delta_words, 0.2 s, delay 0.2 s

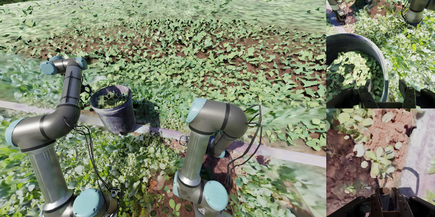R 230 1047 533, 3 99 13, 0 -13 99, 30. L -588 627 699, 34 90 -27, -73 7 -68, 61. Camera 1054, -2 73 69, 100 3 0

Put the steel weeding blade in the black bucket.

R down 14 near 5 tipnear 6 open 1 L right 0 tipaway 0 open 1
